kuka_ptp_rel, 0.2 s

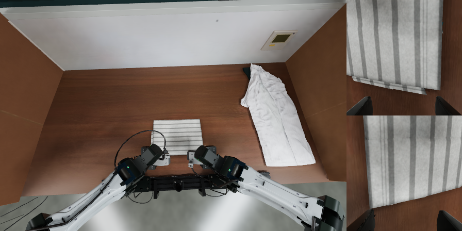R joints 55 50 23 -42 16 -39, 142 -124 78, 43 14 -89, 90 -2 43, 49. L joints -51 50 23 -40 -12 46, 149 126 79, 42 -17 -89, -90 2 -43, 50. Camera 62 26 804, 37 -1 -93, -4 -100 -1

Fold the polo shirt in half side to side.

R: PTP_REL {A1 -3.43, A2 -2.09, A3 1.42, A4 -2.99, A5 -1.21, A6 -1.71}
R: GRIP(50.1)
L: PTP_REL {A1 -0.77, A2 1.14, A3 1.44, A4 -0.26, A5 -0.58, A6 -3.87}
L: GRIP(50.7)
